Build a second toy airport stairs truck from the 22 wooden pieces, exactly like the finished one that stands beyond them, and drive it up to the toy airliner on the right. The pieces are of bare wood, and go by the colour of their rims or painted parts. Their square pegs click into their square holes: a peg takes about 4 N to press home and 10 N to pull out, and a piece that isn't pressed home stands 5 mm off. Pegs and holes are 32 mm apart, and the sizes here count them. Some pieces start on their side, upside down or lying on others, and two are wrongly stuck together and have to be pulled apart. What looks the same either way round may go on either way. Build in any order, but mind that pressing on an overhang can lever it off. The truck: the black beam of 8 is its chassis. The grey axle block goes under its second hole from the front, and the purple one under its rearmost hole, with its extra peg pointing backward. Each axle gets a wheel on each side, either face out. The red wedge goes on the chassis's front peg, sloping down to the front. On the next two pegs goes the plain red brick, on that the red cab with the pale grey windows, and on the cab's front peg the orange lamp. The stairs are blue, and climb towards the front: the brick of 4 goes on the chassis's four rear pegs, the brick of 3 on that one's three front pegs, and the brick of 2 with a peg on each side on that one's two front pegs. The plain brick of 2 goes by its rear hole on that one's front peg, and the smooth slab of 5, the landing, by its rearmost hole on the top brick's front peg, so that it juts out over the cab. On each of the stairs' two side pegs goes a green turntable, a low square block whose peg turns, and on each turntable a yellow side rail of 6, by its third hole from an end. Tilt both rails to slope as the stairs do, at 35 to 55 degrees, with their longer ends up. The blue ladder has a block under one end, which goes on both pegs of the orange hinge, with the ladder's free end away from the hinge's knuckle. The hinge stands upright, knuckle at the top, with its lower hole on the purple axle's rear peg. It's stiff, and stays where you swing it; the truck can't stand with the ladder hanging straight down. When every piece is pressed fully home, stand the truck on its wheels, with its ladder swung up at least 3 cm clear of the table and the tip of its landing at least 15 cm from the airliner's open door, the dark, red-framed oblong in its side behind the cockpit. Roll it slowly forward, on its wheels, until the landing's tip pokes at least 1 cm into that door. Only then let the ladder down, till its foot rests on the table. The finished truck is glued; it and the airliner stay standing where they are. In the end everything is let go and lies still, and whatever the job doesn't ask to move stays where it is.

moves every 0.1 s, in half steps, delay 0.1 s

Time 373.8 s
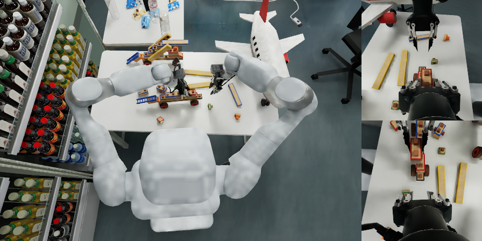C571 R541776387475597498490499600041e596657320 L513771381550587506511500401031e411663327

L503516499e514498504
L502512501
L501504503
hold
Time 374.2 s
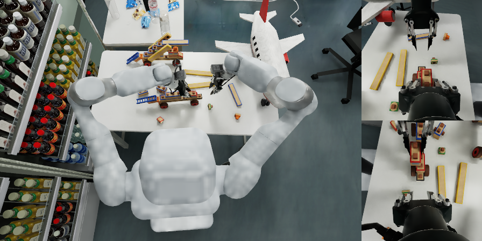C571 R541776387475597498490500600041e596657320 L514774380550587505511500401031e413663328

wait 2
L505502510
L509500520
L510500518
L508500517
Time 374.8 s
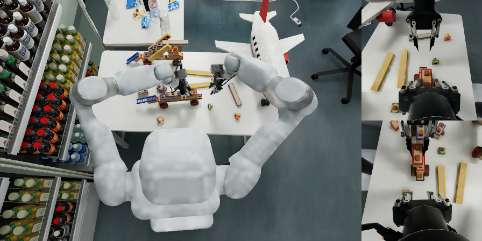C571 R541776387475597498490500600041e596657320 L515774383550587506511500401031e415664329

L509500513
L505500508
L501502503
L500504500
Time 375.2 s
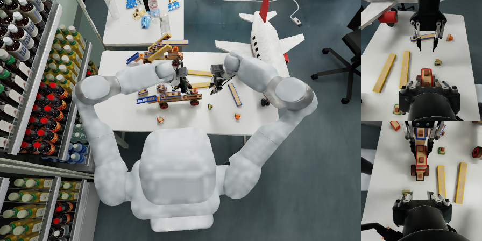C571 R541776387475597498490499600041e596657320 L516774385550587506511500401031e417665330

L500506500
L500508500
L500510500
L500510500
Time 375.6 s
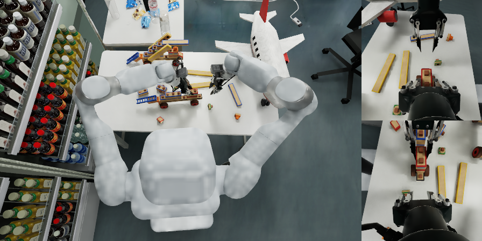C571 R541776387475597498490499600041e596657320 L516775385550587505511500401031e417666330

L499510502
L500508500
L498504499
hold
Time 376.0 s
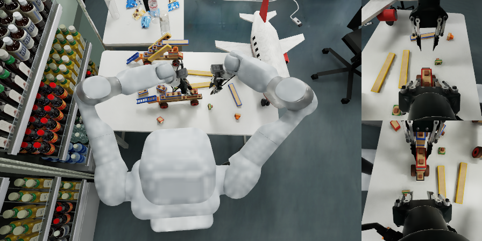C571 R541776387475597498490499600041e596657320 L516777385550587506511500401031e417666330

hold
L498508499499502502490
L498514496
L497520493
L491526492498500503490
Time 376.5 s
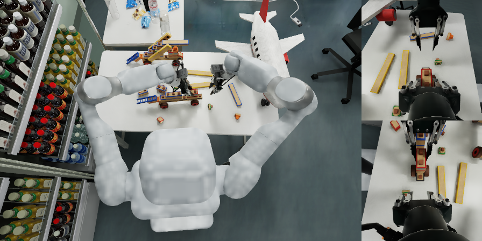C571 R541776387475597498490500600041e596657320 L517777385550586505511500401031e417667331

L489524491
L491520492
L493516493
L493516493
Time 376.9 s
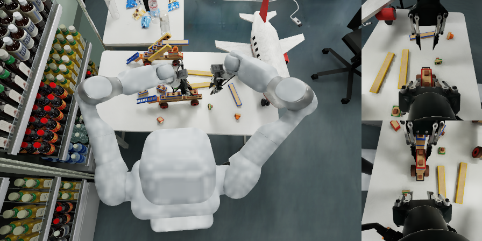C571 R541776387475597498490500600041e596657320 L517778385550587505511500401031e417667331

L493516493
L495504497
L499492502500500500490
L499492502e491506499
L499494502e491506499
L502494501
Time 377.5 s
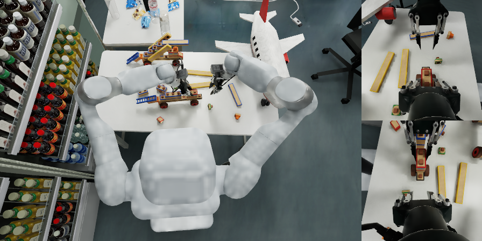C571 R541776387475597498490500600041e596657320 L516778385549587505511500401031e417668331

L503496499
L503496499
L503496499
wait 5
L500500500
L500502500
L500502500500500500514
L500502500500500500511
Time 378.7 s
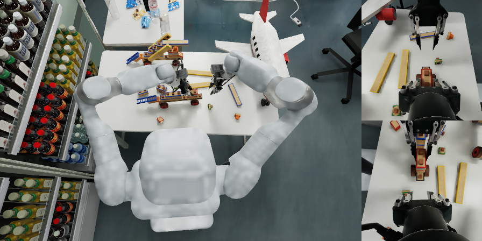C571 R541776387475597498490500600041e596657320 L516778385550587505511500401031e417668331

L500502500500500500510
L499504502
L499504502
L498504499
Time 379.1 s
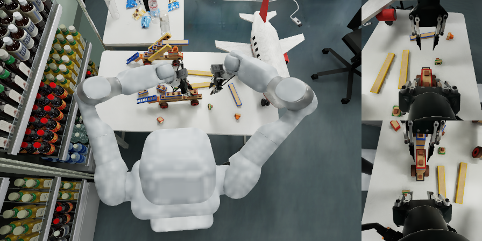C571 R541776387475597498490500600041e596657320 L517778385550587505511500401041e416668331

L499504497
L492492497
L487480499
L474456500
L467442500
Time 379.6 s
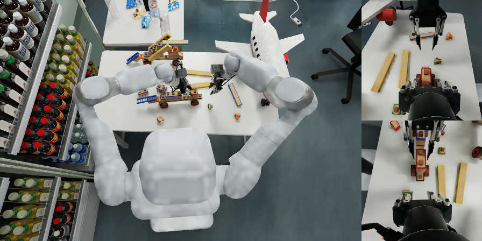C571 R541776387475597498490500600041e596656320 L514774384550587504510499401041e414666329

R481502478500492500506 L448452500
R463502457501482498506 L434470496
R454502449498480499500 L435486494
R453502448498482499500 L437492495
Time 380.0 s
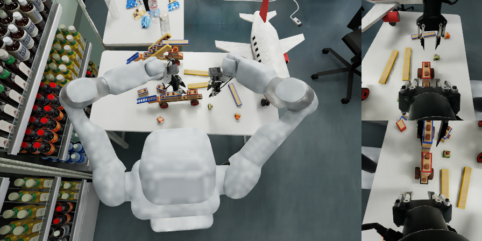C571 R537776382476597496484499599047e596655320 L504767384550587505510500401041e407661324

R452502445501482498500 L431498493
R448502440501480498500 L422502495
R462502456500486500500e500502500 L448500495
R462502459500488500500e501506503 L451500495
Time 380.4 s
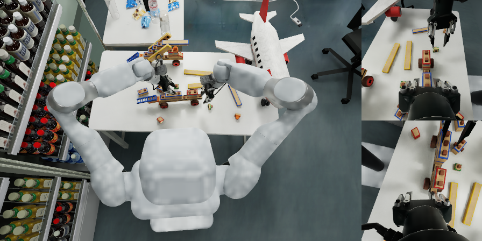C571 R527777372477597494471499596047e594653320 L489767383550587505511500401041e397660318

R456504450498484499500 L441502493
R445504441498480499500 L424504496
R462504459500486500500 L449502498
R460504462500488500500 L450500496e465512477
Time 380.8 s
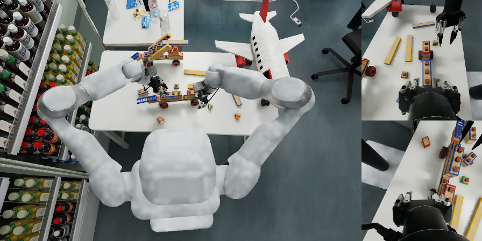C571 R520777364478597492462499593047e592653321 L479768382550587505510500401041e391660314

R449504460500484500500 L438500493e457516470
R437504450498480499500 L427502496
R459504464498488499500e485508516 L453502496
R453506473500488500500e480514520 L451502499
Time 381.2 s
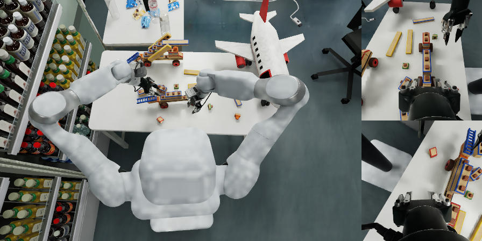C571 R510778357479597490453500588047e587652324 L467768381550587505510500401041e384662309

R440506476499484502500 L437500498
R427506470497480501500 L422502500
R453504481498488499500 L450500501e472514477
R451504495500488500500 L480500501e485512490
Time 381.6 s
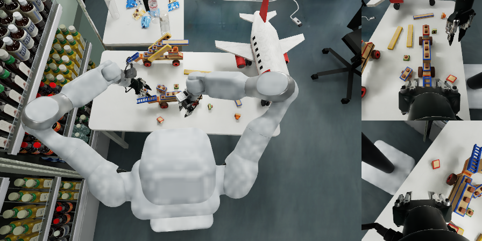C571 R498779351480597486444500583047e579655330 L454769380549587505510500401041e379663304

R437504502500484500500
R423504501499482502500e444524535
R450504504499488502500e469524523
R451508506499488502500
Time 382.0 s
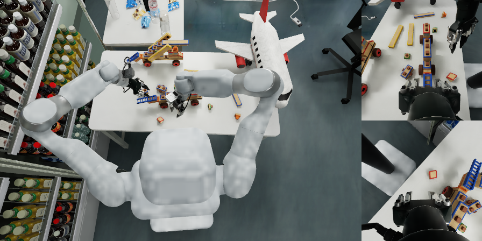C571 R488779352481597484436500577047e571657334 L454769380550587505510500401041e378664303

R437510509500486500500
R430508510500484500500
R450506508500488500500e468534520
R466516504502492501500e486542517
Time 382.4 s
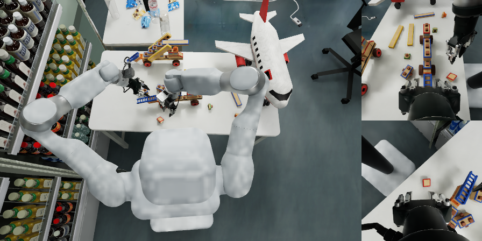C571 R476781354483597482428500569047e561661339 L454769380550587505510500401041e378664303

R472524499499494502500
R479526496499494502500
R481520497
R485516497500496500500
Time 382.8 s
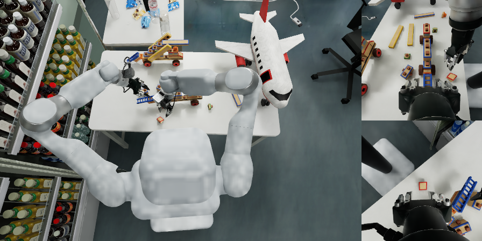C571 R471786353483597481426500567047e558668341 L454769380550587505510500401041e378664303

R487514499e499534509
R489514498500496500500e505538510
R486512496
R488510497499498502500
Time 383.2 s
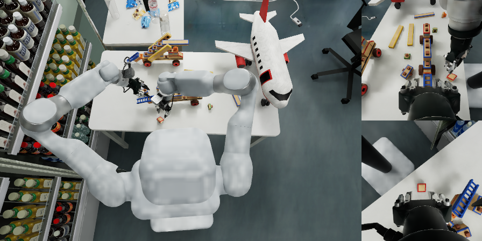C571 R469788353483597481424500565047e558672343 L454769380550587505510500401041e378664303

R489508498
R494506498
R496502500e502514504
Re503514502
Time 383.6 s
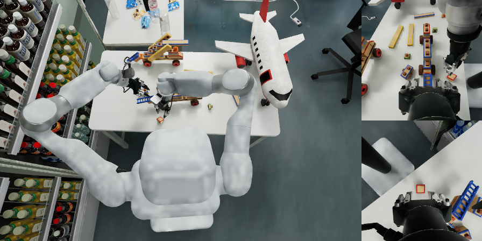C571 R468789353483597481424500565047e557674343 L454769380550587505510500401041e378664303

hold
hold
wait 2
R495520497
R490536494
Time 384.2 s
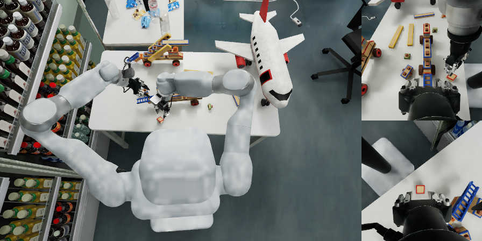C571 R467790353482597481424499565047e557676344 L454769380550587505510500401041e378664303

R494532491
R495526492e503538507
R495526497e506542506
R492526490
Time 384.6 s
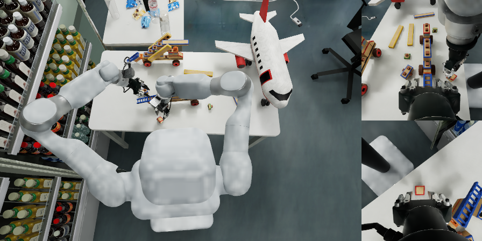C571 R467796352483597481424499565047e556680345 L454769380550587505510500401041e378664303

R494520494
R494516494
R496516495e503528502
R498516496e506532502
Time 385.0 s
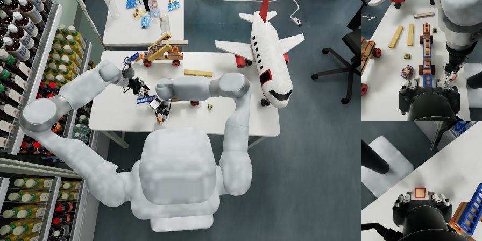C571 R466800351483597481424499565047e556685345 L454769380550587505510500401041e378664303

R494514494
R497512498
R497508498500502500460
R497504498500500500460
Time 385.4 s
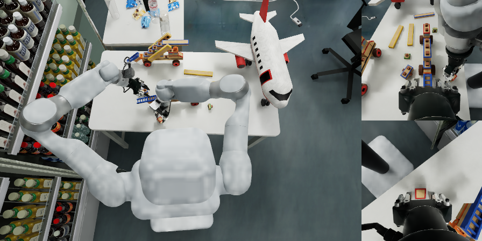C571 R465802351483597481424500565036e557689345 L454769380550587505510500401041e378664303

R498502496500500500464
R498500496500500500470
R498500496500500500470
R498500496500498500470
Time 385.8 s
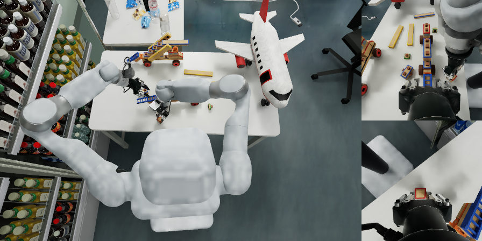C571 R465802351483597481425499566031e557689345 L454769380550587505510500401041e378664303

R498500496
Re503508499
Re504508500
hold
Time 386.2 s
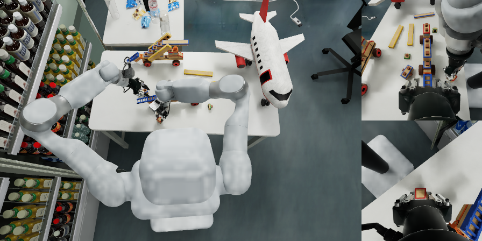C571 R465802350483597481424499565031e557689345 L454769380550587505510500401041e378664303

hold
hold
R502478501500504500490
R502456501500506500490
R523430501500512500490
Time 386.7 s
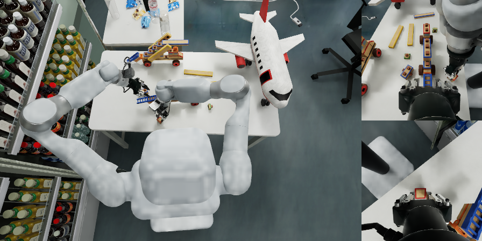C571 R465800350483597481425500566031e559688345 L454769380550587505510500401041e378664303

R550418496501518498490
R575422494503520499490e599464471
R584428487503518499490e606468464
R578446490502516501490
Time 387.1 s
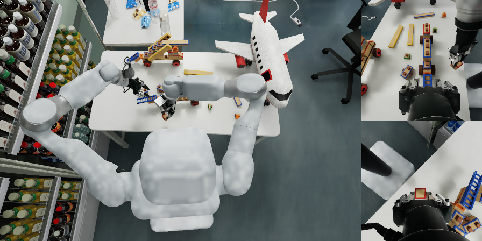C571 R477786350482597484435500576031e572681341 L454769380550587505510500401041e378664303

R564456496502514501490
R562464499500514500490
R538478500500508500490
R541484507500508500490
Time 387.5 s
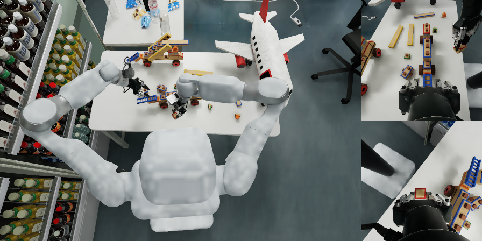C571 R490778349480597486443500582031e588676333 L454769380550587505510500401041e378664303

R556482512501510498490e543472466
R571476519503514499490e551470457
R541484510503508499490
R541490514500508500490
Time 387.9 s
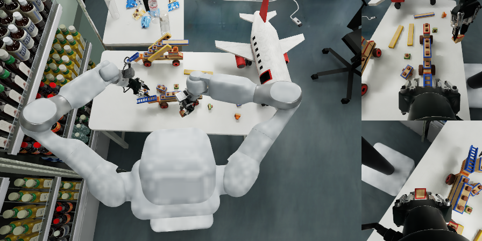C571 R501774351479597488449500586031e596673327 L454769380550587505510500401041e378664303

R555490521500510500490
R569488533502514501490
R541492521500510500490
R540496526500510500490
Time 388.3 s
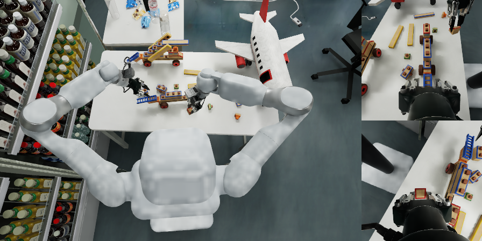C571 R511772354478597489455500589031e604672321 L454769380550587505510500401041e378664303

R554496535500512500490e523492475
R570496543503516499490e531494467
R542496527503510499490
R539498528500508500490
